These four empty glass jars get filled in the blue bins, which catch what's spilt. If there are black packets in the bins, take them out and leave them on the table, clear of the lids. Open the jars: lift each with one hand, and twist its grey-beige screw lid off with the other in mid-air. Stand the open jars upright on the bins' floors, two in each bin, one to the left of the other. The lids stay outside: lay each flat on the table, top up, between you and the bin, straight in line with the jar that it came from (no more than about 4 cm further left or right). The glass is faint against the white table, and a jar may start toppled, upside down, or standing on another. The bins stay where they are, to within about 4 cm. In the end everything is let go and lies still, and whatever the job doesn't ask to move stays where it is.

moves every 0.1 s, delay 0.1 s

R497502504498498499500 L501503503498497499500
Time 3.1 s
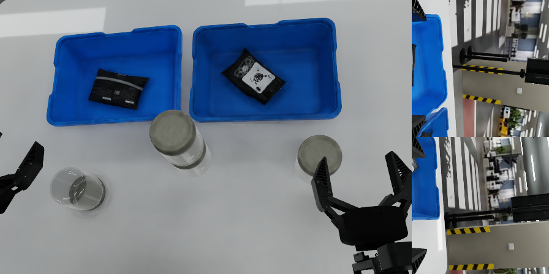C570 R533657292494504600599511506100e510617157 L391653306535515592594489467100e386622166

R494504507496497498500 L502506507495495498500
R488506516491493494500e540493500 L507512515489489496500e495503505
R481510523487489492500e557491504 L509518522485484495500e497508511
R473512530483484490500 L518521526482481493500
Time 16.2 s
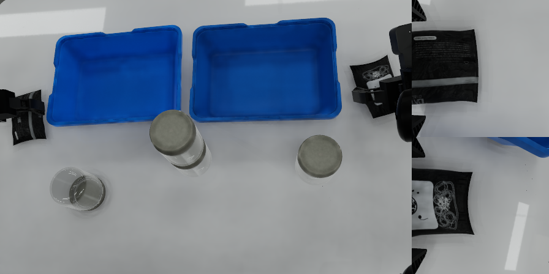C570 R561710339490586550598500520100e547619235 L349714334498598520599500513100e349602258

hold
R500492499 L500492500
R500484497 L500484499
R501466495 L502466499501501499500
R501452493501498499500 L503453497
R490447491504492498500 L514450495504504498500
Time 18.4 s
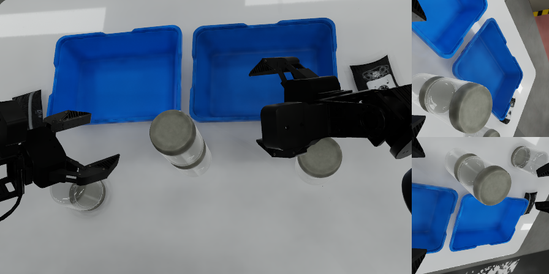C570 R492648305433567534497453588100e575593207 L433661302565560546561494421100e326590228

R497498500 L538500486507510495500
L523515494503505497500
L514524498500503498500
L506522501
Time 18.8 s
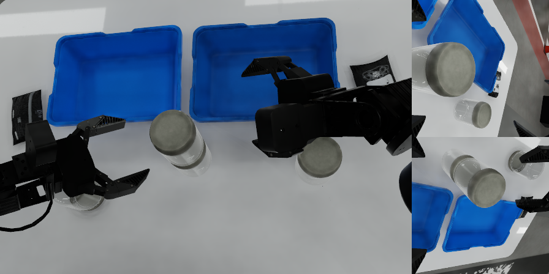C570 R490647304432566531492451587100e575593209 L449662296576550540547499412100e332601227

L504516501
L502508500
L501503499
hold
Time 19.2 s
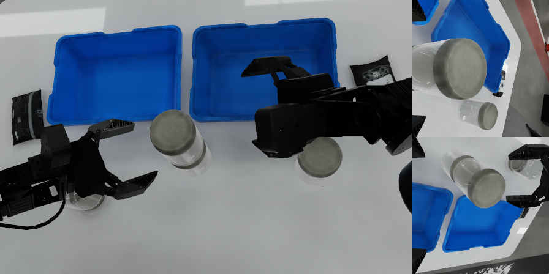C570 R490647304432567531492451587100e575593209 L451668297577551540546499411100e335605228

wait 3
L506503502
L510507504
L520514510
L528520516
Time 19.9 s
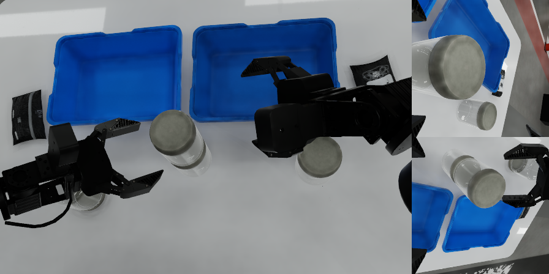C570 R489647304432567531492451587100e575593209 L453669297577550539546499411100e336607228

L528518515
L521515512501499501500
L511509507501499501460
L505505503500500500460
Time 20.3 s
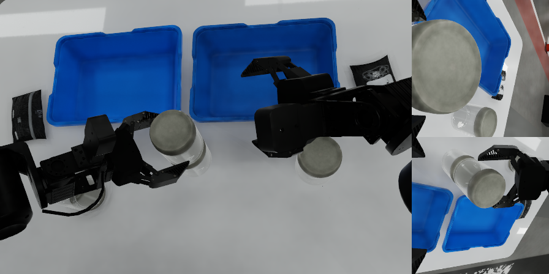C570 R489647304432567531492451587100e575593209 L464676303577550540547499412099e346616233

L500502502500500500460
L500500501500500500460
L500500500500500500460
L500500500500500500460
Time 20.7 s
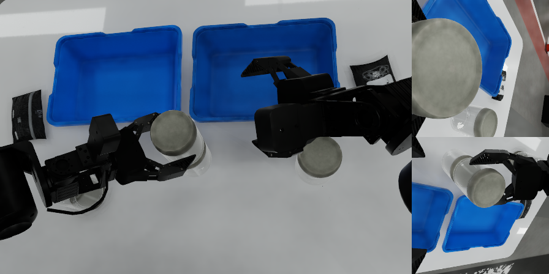C570 R489647304432567531492451587100e575593209 L464677304577550540547499412084e347617233

L500496500500500500460
L500492500
L500481501
L501471503
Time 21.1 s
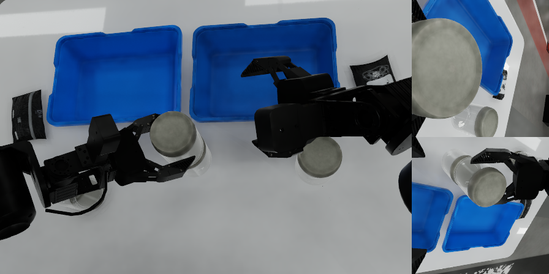C570 R489647304432567531492451587100e575593209 L464676303576551539546499411084e347617233

L499465507503498500490
L497465508505496500490
R493500501 L492473514510492500490
R487500502 L487482519513489501490
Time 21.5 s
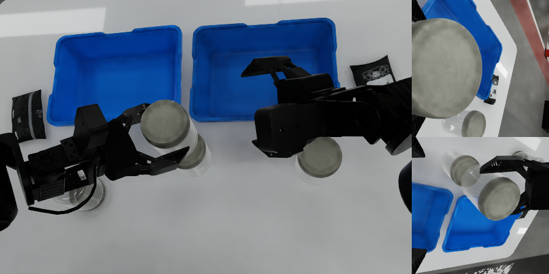C570 R489647304432567531492451587100e574594209 L463664306574550546551504414084e344614234

R469500504 L480496523516484502490
R455500507 L477502529520481502490
R442498508 L478510525518482502490
R439498509501500500500 L479511522516483502490e518520483
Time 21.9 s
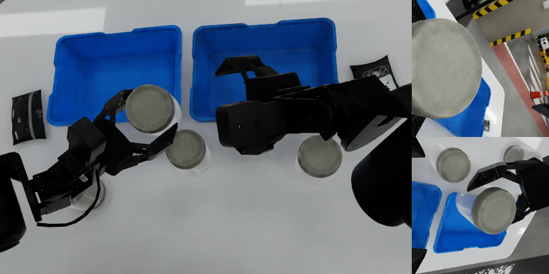C570 R479648306433567532492452587100e570601213 L455662316560539570567523429084e345616229

R445498507 L483507520514485502490e519519486
R451498505 L485507517511487501490
R465500505 L488503514509491501490
R472501504 L491503510506494501490
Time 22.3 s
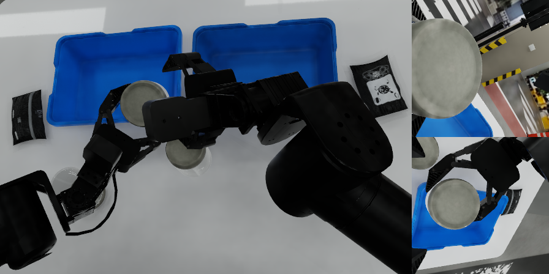C570 R458647309434567533493451587100e557614225 L448665324542524587579538452084e352623224

R485501503 L496500506504496500490
R491500501 L499499503
R498501501
L500498501
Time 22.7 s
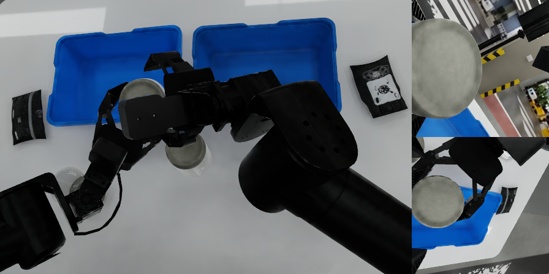C570 R450647310433567532492451587100e552617229 L445666326537519591581541459084e354625224

L500497501
L500497501
L500498501
L500498500
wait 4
R497504501
R493508503
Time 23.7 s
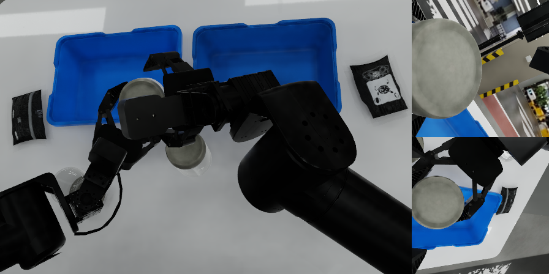C570 R450648310433567532492451587100e551618229 L445666326537519591581541459084e354625224

R485515506
R481520509499501500500
R483519507
R487514506
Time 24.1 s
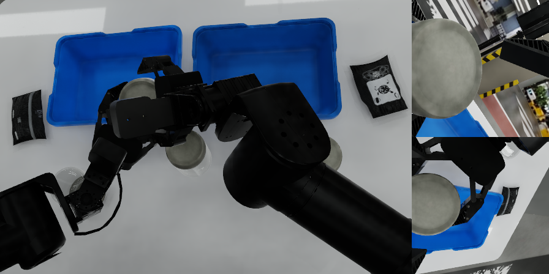C570 R445654313434567532493452587100e547620231 L445666326537519591581541459084e354625224

R494506504
R497501501
R499499501501500500460
R499499501501500500460
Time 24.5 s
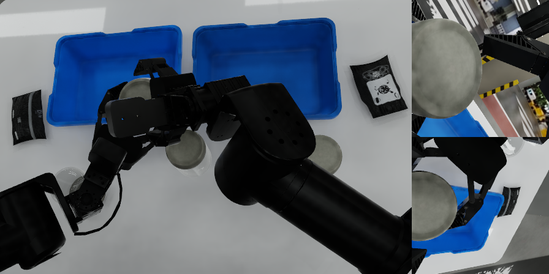C570 R443657314434568532493452587099e544621233 L445666326537519591581541459084e354625224

R499500500501495498460 L500500500499503502490
R499501498502490495460 L502499500499505502490
R500501497505479489460 L504500499498510505490
R501503496507470484460 L505501498497514507490
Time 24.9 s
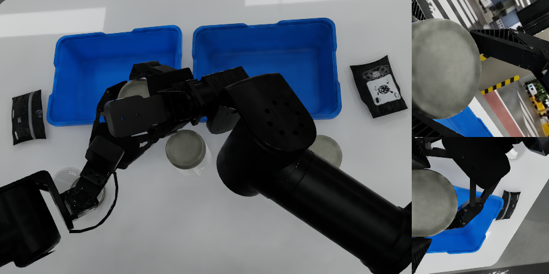C570 R442657314434570527481450584083e545619237 L445666326540521589578543454084e352623225

R502501497509466481490 L504500498496516508490
R503501498509465481490 L503500499496516509490
R503501499509465481490 L502500499497516509490
R503501500509465480490 L501500500497516509490
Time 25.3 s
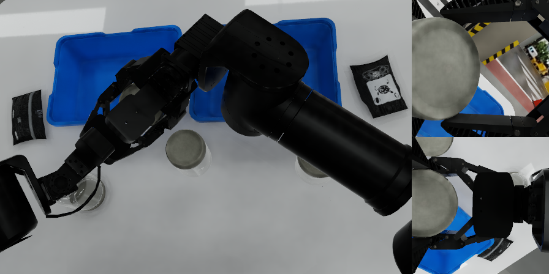C570 R443657312446584507433452557083e543610252 L447668324557532576559548435084e346617230

R503500500508469482490 L500500500497514508490
R504499500507473485490 L499499502498512507490
R505497498504484491490 L500499502499507504490
R504493497502493495490 L498499503500503502490
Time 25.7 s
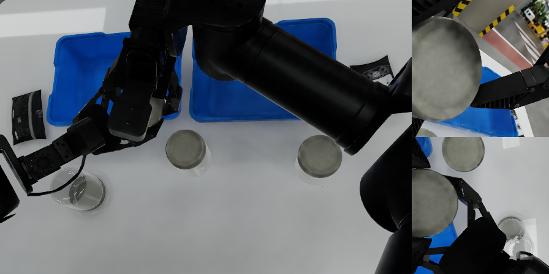C570 R444657311465594498408466519083e536601265 L448668323566542562540550423084e342612234

R504493494500498498490 L498500502
R503493494 L497500503
R503496496 L498500503
R501499498 L498500502
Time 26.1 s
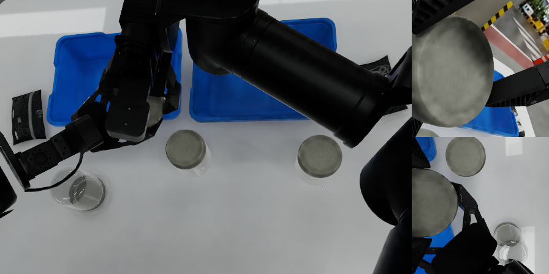C570 R445654310468595498406468515083e535600266 L448668324567542561538550422084e342611235

hold
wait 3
R501498499 L500503501
R501496498 L499505502
R501493496 L498509505500499500490
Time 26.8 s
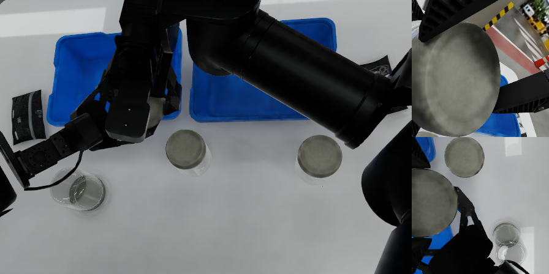C570 R446653309468595497406469515083e536600266 L447668325567543561539550423084e342611235

R501491494500502500490 L498512507499499499490
R498499495497512502490 L494513514496495497490
R494508496494521503490 L490513520494490495490
R490520493490528504490 L487509527492486493490
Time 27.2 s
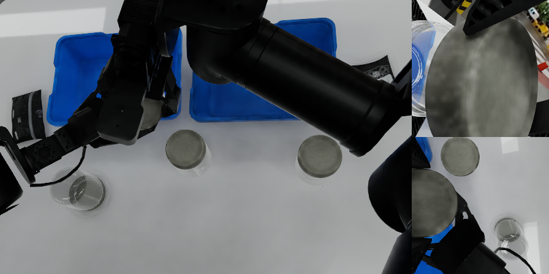C570 R445652308466594499409468528083e537602263 L445673329565543563544546423084e344613236

R486525491489533506490 L485509528490484492490
R484530485488534506490e494530474 L485506530491484492490
R483532479488532506490e490530473 L487505529491484492490
R483536472488531505490 L488504528490484492490
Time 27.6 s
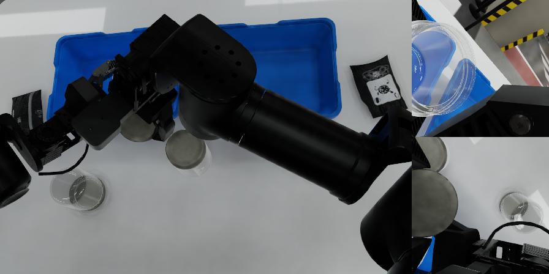C570 R441662305460592502436470570083e536613254 L439676340555545571565530430084e349617237

R483539466486531505490 L489503527491484492490
R483545455484529505490 L492497529493485491490e521513503
R483544456486529506490 L491501528491485492490e522512505
R484546454487526505490 L492506525491486493490
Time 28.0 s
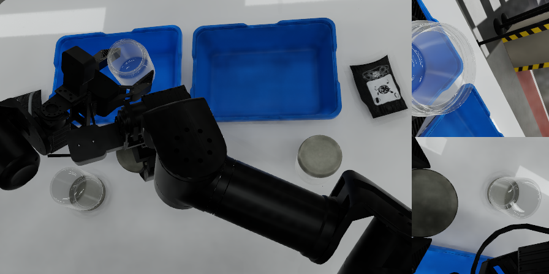C570 R436675295456590505470481594083e530624242 L435678350545549575580515442084e355621238

R486546456487523505490 L494507524493488494490
R490543466490517504490 L496518519495491495490
R494543474492513502490 L497527516496493496490
R497540486495508501490 L499539510497496498490
